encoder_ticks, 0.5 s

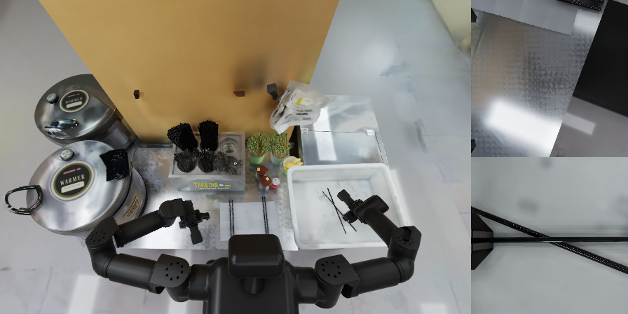R joints -61 -77 98 -84 -51 41 26, 321 -538 20, 3 2 -100, 58 -82 0, 5. L joints -73 79 -104 -130 -32 -12 -67, 260 260 127, 0 -1 -100, -35 93 -1, 107. Camera 13 38 1380, 44 2 -90, 2 -100 -2
1349,1177,3160,1095,1471,2514,2347,5,1217,2951,868,572,1687,1914,1288,107

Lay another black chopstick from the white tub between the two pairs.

1267,1079,3124,952,1513,2632,2408,0,1217,2951,868,572,1687,1914,1288,107
